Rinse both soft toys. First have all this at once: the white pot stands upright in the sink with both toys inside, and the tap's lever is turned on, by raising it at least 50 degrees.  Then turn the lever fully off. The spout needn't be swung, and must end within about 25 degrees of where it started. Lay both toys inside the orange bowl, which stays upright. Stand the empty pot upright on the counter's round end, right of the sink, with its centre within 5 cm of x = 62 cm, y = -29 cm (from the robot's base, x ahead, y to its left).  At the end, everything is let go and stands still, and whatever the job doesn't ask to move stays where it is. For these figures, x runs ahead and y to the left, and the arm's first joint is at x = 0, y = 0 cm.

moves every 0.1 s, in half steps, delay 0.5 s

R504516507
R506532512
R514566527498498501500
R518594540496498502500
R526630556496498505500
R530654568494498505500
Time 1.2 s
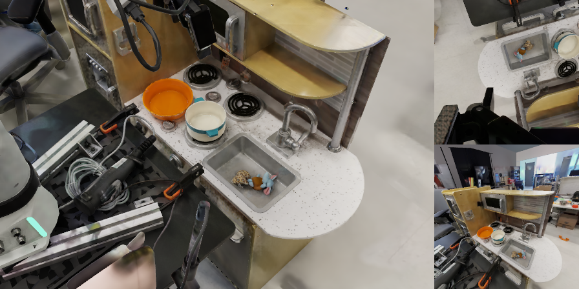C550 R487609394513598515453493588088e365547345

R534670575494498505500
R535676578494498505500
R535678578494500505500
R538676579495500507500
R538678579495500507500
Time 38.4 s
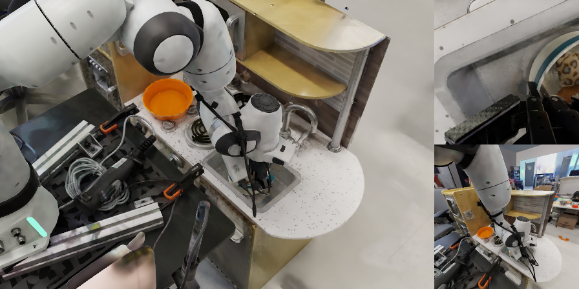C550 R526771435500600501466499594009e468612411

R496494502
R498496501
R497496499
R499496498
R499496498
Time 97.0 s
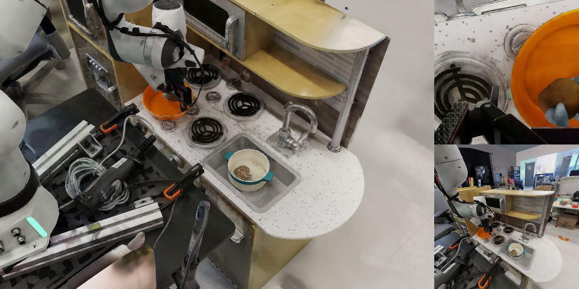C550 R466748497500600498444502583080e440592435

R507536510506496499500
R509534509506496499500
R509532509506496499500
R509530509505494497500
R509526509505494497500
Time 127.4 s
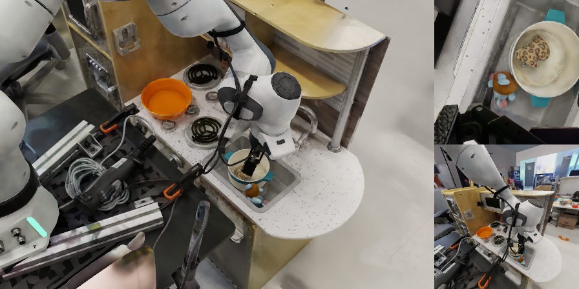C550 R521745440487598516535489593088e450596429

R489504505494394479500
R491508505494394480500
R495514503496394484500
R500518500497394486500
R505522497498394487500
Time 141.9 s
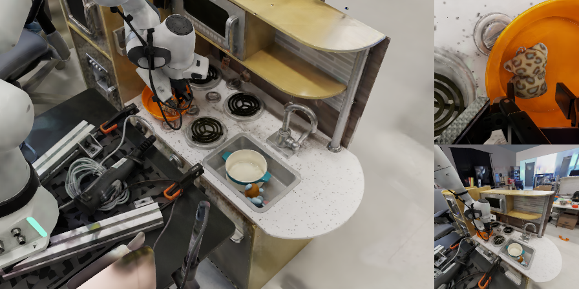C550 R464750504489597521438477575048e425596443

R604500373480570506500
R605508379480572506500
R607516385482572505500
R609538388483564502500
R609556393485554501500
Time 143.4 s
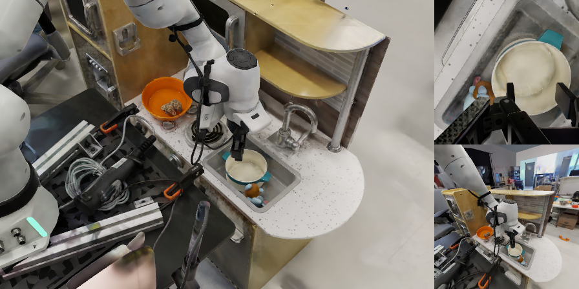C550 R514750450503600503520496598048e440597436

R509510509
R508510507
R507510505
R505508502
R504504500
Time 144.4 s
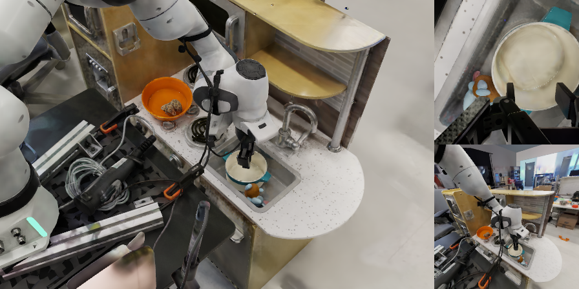C550 R519756449504600503527496596048e443604436

R497498499
R497498499
R497498499
R496498497
R496498497
R498498496
R498498496
R489506479499502503491
R479516463497504504491
R470528446496506506480
R466536437496506506488
R476548452500506504490
R485558471
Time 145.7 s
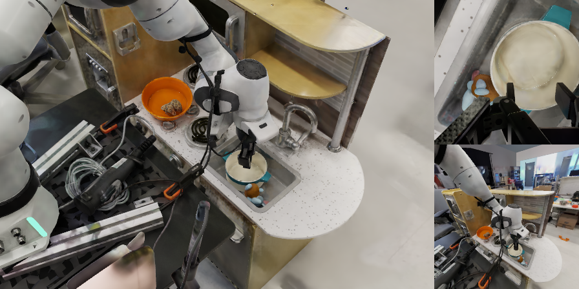C550 R520756449504600502526497596047e442605437

R494560492
R505560504507498496500
R511556512506498495500
R513556512507498496500
R511544508507498496500
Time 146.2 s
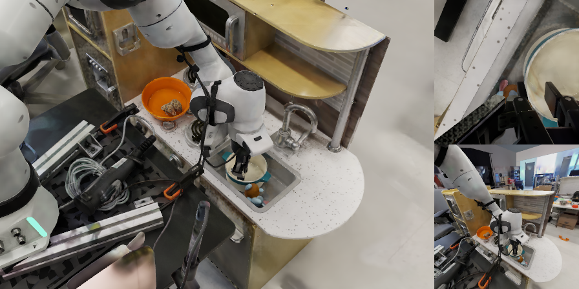C550 R514761439499600497530503595026e443607436

R510534506507500496500
R510524506507500496500
R508518507507500496500
R508514507507500496473
R506514508507500496473
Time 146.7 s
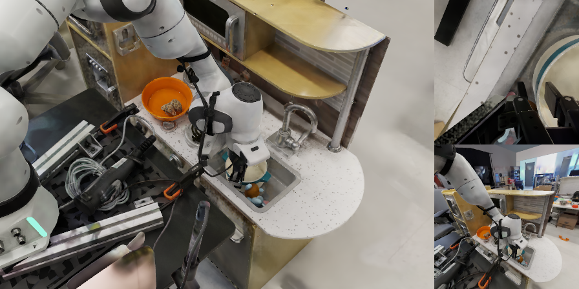C550 R513769438499600497530504595026e445612436

R508512507505498497476
R507508505504498498486
R505504504502498499494
R498506501502498499495
R496504502500498500495
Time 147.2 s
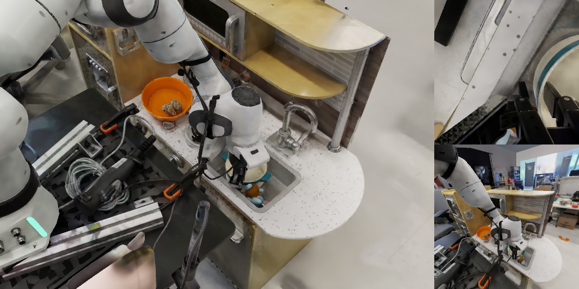C550 R513771438499600497531503595019e445615436

R496504502500500500495
R496504502
R496504502
R496504502
R496504502
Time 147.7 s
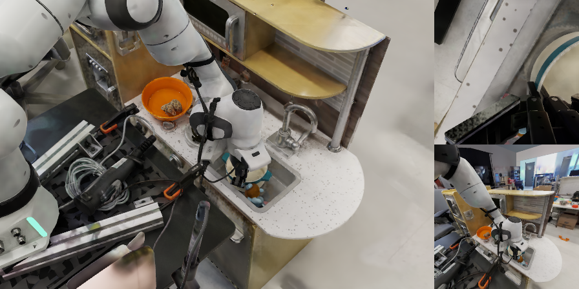C550 R515772438501600500530500595004e447615435

R496504502
R496504502
R496504502
R496504502
R495504503
R495504503
R496504502
R496504502
R495504503
R495504503
R495504503
R494504501
R494504501
R494504501
R494504501
R494484501
R494464501
R494434501
R494402501
R491378496
R487360491
R483352488
R482350487496498506496
R501370466497500508496
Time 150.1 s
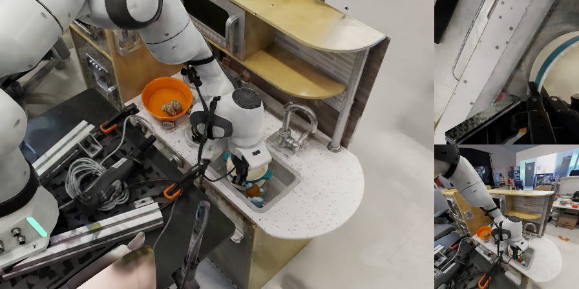C550 R515770439501600501530499595004e447613434

R520392443497502508496
R542426416497504508496
R559454400497504508496
R571472397498502510496
R582480402500500509496
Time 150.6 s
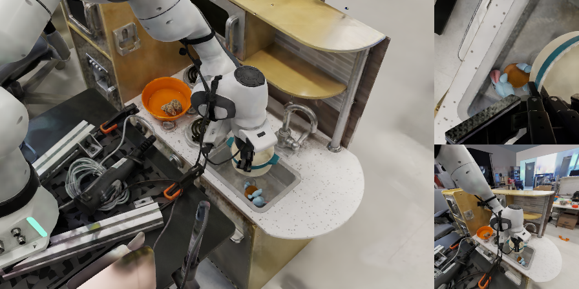C550 R519752439504600501528498596004e444600434

R592486408501498506496
R596490411
R596496411
R597498413496498506496
R588506422496498506496
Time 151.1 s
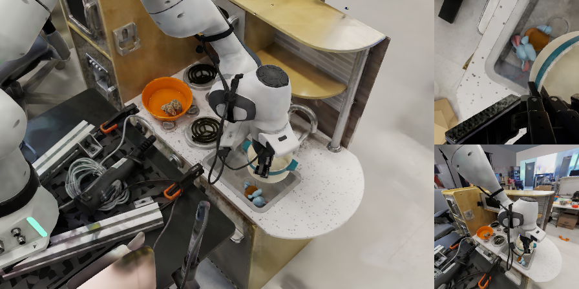C550 R530743425503600500530499595004e449595429

R580512432496498505496
R553532455496498505496
R534548474496498505496
R515550490496496505496
R507544501496496505496
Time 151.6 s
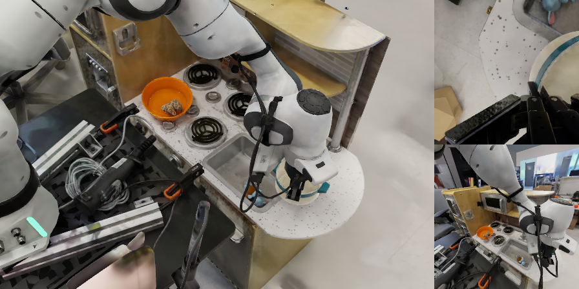C550 R548743407502600502531498595004e460600419

R504532507
R505522506
R506508504
R508498503
R503496501
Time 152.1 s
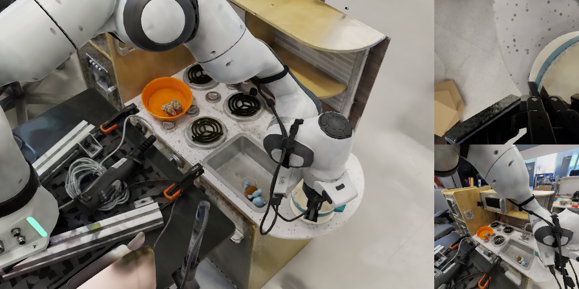C550 R557750399502600501530499595004e467610413

hold
hold
hold
hold
hold
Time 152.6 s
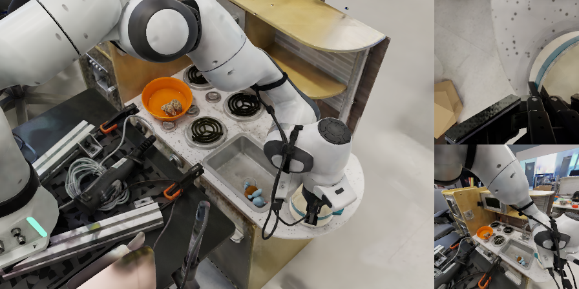C550 R557755399502600500528499596004e467615412

hold
hold
hold
hold
hold
hold
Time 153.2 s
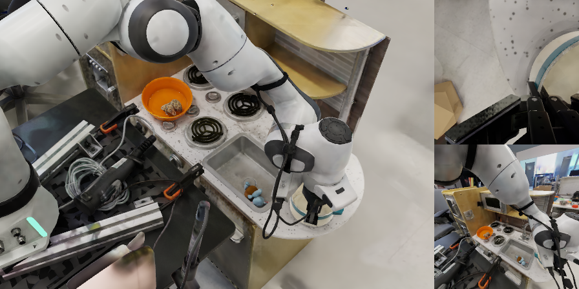C550 R557755400501600501529499596004e467615412

R499498498500500500520
R499500498500500500520
R499500498500500500519
R500498500500500500509
hold
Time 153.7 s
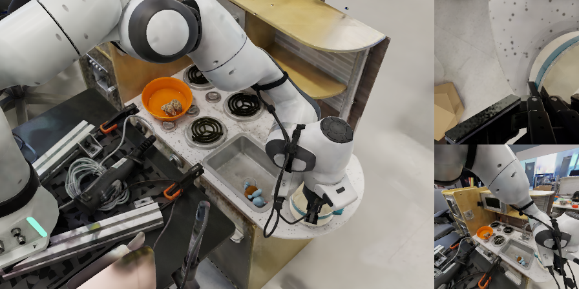C550 R557755400500600500530500596004e467615412

hold
hold
hold
hold
hold
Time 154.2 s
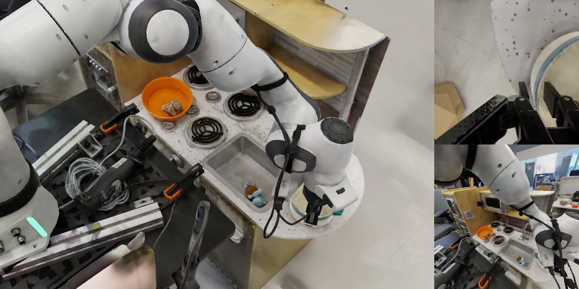C550 R557755399500600500530500596024e467615412

hold
R501478502
R501460502
R494434510500504500500
R482414518499510503500
R449428546496530506517
R420448572493548508517
R398476590491560509530
R387494596488566511521
R389514590489560510525
R399524583490556507515
R410540575491546505522
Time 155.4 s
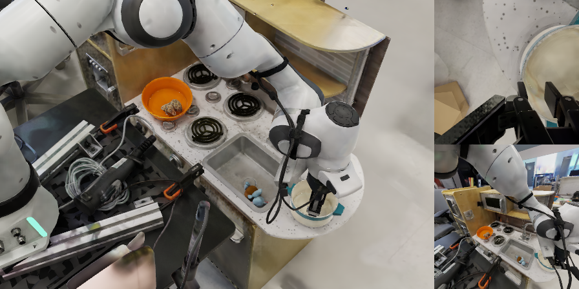C550 R557745403500600499537501593031e464610416

R419556570493540504516
R431564562495532503515
R437570557496528502506
R456558545498522501509
R472548537500518500500
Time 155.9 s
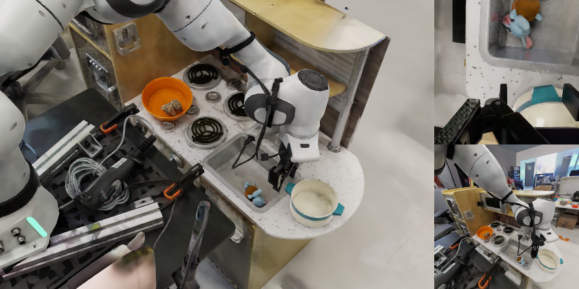C550 R539746424492599494567510573066e453607429

R489532523502512499500
R499520516504508498500
R503512510505504497500
R503510510506504499500
R502510508506504499500
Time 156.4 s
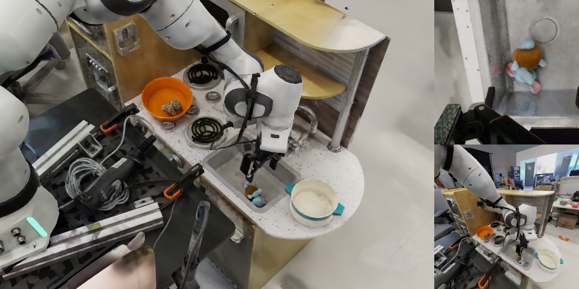C550 R526755435488599490579515560087e446612435

R502510508
R503510505
R503508505
R504506503
R505504502
